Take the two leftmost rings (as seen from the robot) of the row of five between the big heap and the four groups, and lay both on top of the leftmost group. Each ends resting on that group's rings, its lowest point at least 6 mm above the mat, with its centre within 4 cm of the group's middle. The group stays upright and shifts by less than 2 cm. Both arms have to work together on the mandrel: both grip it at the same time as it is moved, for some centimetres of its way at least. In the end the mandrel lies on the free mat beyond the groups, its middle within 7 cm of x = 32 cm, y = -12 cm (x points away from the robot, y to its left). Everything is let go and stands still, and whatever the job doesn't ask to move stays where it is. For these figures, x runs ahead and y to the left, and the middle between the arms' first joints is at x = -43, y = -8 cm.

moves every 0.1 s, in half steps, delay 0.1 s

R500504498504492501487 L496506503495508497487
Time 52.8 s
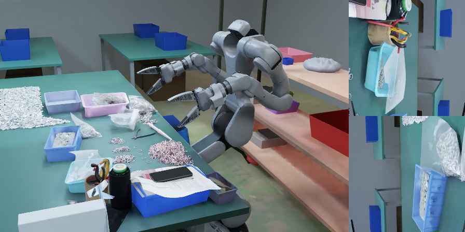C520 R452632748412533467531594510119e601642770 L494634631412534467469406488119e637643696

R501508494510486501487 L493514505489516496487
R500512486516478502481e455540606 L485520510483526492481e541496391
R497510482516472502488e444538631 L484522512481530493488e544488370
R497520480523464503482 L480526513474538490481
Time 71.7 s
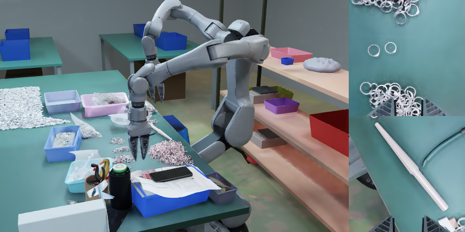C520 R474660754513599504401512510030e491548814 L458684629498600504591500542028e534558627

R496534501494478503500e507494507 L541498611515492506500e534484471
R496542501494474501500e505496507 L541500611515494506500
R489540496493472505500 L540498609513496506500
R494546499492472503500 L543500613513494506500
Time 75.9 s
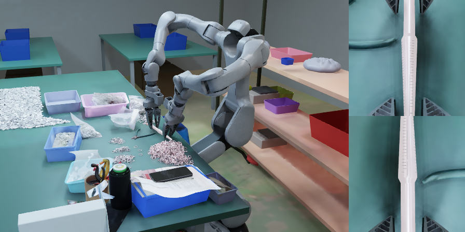C520 R467699754504600494416500446030e492565822 L486699726475589538584500555028e535586624

R500500500500498500477 L500500502500500500479
R500500502500500500492 L500500500500500500494
R500500500500500500493
R500500500500500500493
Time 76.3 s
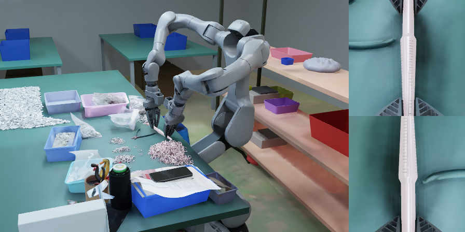C520 R468699754504600494416500446015e492565822 L486699726475589539584500555012e535586624

R500500500500500500494
R500484500 L500484500
R500466500 L500466500
R487440492 L486440490
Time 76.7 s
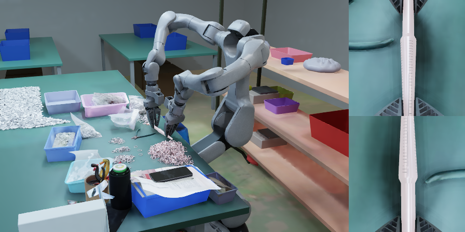C520 R468697755505600494416501445015e493564822 L487698726476589539584499555012e535585624

R479422483 L477422483
R456434464497504507490 L452434461495504507490
R438452448494506511490 L429454442494508513490
R421476433492508515490 L410476426494508515504e519478481
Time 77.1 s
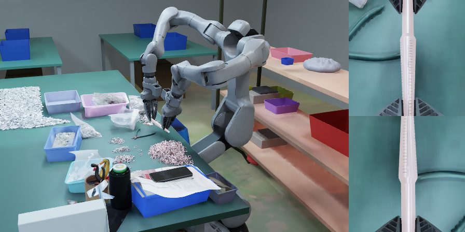C520 R465686752503600493416499446015e494560823 L483687723475589538584501554012e536578622

R414494424494510515490 L403488417494506513500
R414502424494508513490 L405494417494506513500
R412504426494508513490e464528445 L401494417494508513490
R412504424494508513490 L399492418494508513490
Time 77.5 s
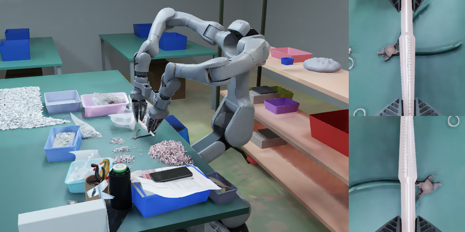C520 R445682735491599488413486452015e486561812 L462685705467588535587513547012e539573619

R414508426494510513490 L401492417494508513504
R412506426494510515490 L399490418494508515500e500502500
R410506426494510515490 L397490420494506515500e495508505
R413508428496510513490 L402496421496506513490
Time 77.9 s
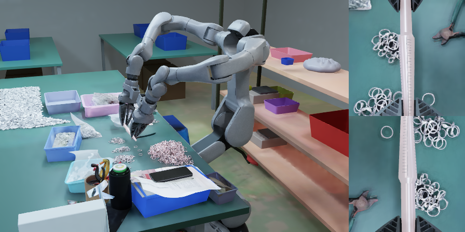C520 R427681719480597483413475458015e481567800 L441684688461586533588525540012e538571619

R415508428496510513490 L402496421494508513490
R412506426494510513490 L402494421494508515504
R415508428494510513490 L402496423494508515500
R426514434494508513490 L413504430494508513500
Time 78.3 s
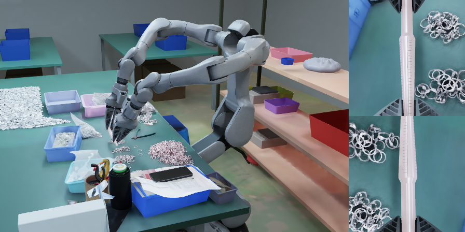C520 R409681704470593481413465466015e477573785 L421683672454583532587535534012e535574623

R437520444494508513490 L425510440494508511500
R458542462497506508490 L450534461497504507490
R472562476 L470556476e472552544
R488566490 L486562490500500500504
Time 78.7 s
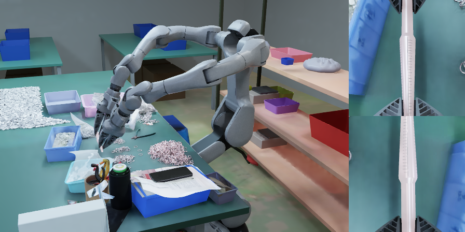C520 R397686693462590479414458471015e478582774 L408687661450581531586542529012e528580631

R500564498 L498562498
R502546500e509540493 L500544500
R502532500 L500530500
R500518502 L498512500
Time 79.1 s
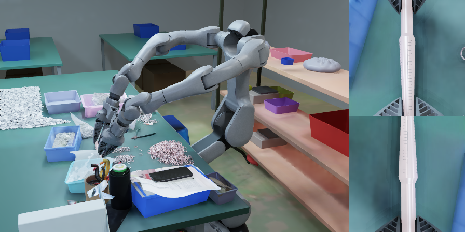C520 R397696693462590479414458470015e479590770 L408697660450581531586542529012e526587637

R498506502 L496502501
L496496499
L496496499
L496496499
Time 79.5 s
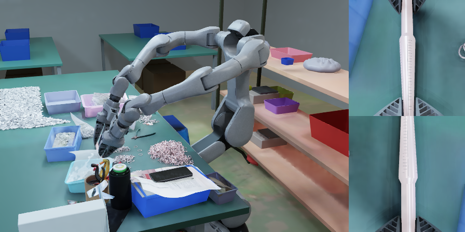C520 R397698693463590479414458471015e479592770 L408699660450581531586542529012e525588638

L496496499
L496496499
L498498500500500500490
hold
L500500500500500500504
hold
R500500500500500500514 L500500500500500500514
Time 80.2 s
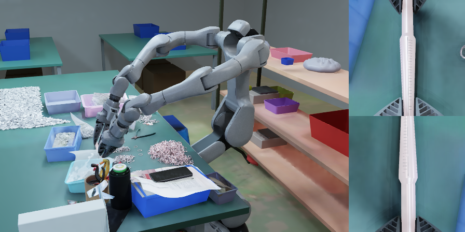C520 R397698693462590479414458471015e479592770 L407698660450581531586542529012e525588639

R500500500500500500510 L500500500500500500510
R500500500500500500508 L500500500500500500506
hold
hold
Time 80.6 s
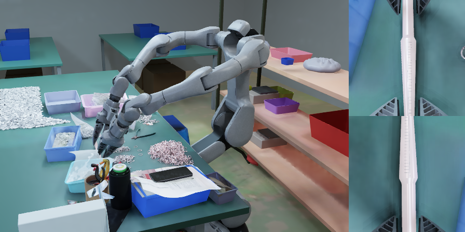C520 R397698693462590479414458471023e479592770 L407698660450581531586542529021e525588638

hold
R504488501 L507490495
R511476504 L513480492
R515452508500500500508 L523458478500498500509
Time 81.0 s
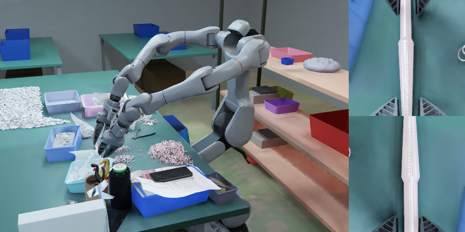C520 R398697693463591480414458471023e479591771 L408697661450581532586542529021e526587636

R520434511500500500508 L530444473500498500509
R520428513500500502510 L532438467498498500511
R520428513498500502507 L532440467498498502507
R514446510498500500506 L523454476500498502506
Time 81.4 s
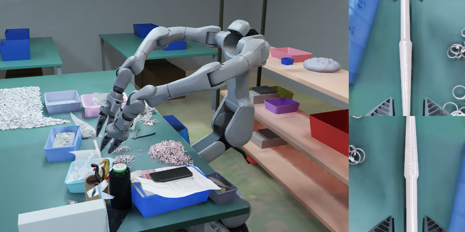C520 R402688695463591480414458471031e477583776 L414689658451581532586541529032e533580626

R505462507 L515468482
R504480501 L509486491
R504492499 L505496495
R502496500 L504500497
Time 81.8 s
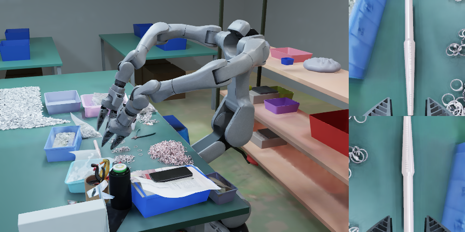C520 R404680697463590479414458471036e477578780 L417682654449580531586543529037e538576620

hold
R502498498
R504498497
hold
hold
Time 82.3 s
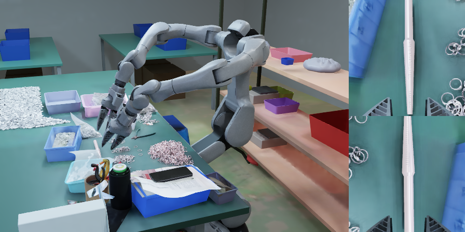C520 R404680697463591479414458471036e477577781 L417682654449580531586542529037e538576620

hold
hold
hold
hold
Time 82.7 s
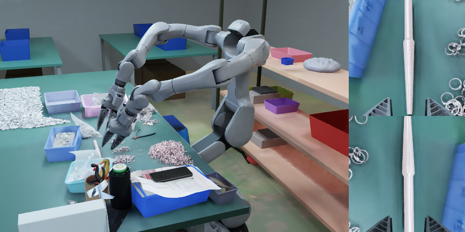C520 R404680697463591479414458471036e477577781 L417682654450581531586542529037e538576620

hold
hold
hold
hold
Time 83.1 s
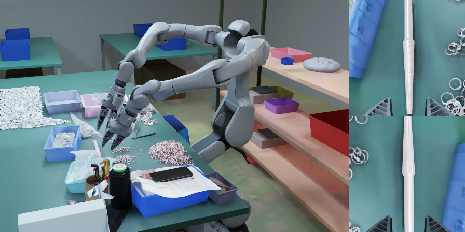C520 R404680697463591479414458471036e477577781 L417682654450581531586542529037e538576620

hold
hold
hold
hold
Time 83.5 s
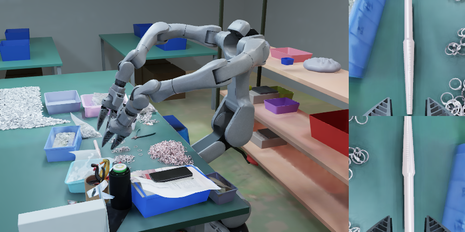C520 R404680697463591479414458471036e477577781 L417682654450581531586542529037e538576620

done
